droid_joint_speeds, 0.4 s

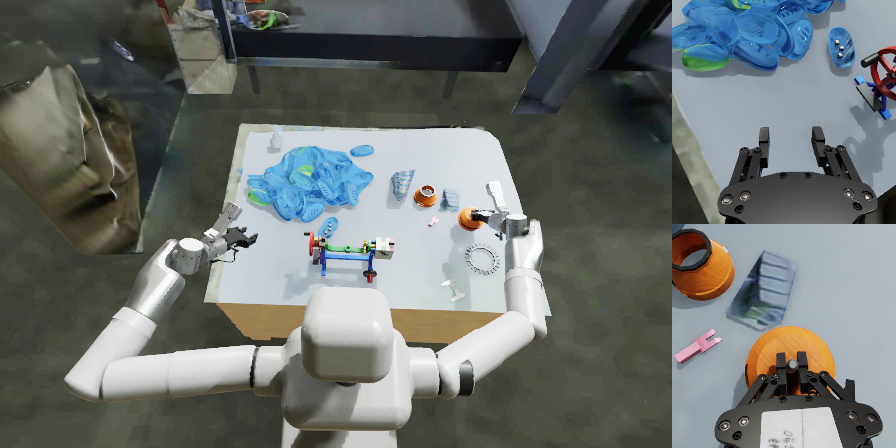R joints 61 56 -64 -46 58 31 28, 628 -500 109, 70 14 -70, 20 -98 0, 10. L joints -54 98 61 -118 -84 32 -13, 436 315 236, 66 -38 -64, -50 -87 0, 39. Camera -122 19 1243, 51 1 -86, 3 -100 1

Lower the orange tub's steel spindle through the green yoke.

[-0.06, 0.20, 0.09, -0.26, 0.20, 0.15, 0.02, 1.00, 0.04, 0.01, 0.08, 0.16, 0.17, -0.34, -0.45, 0.43]
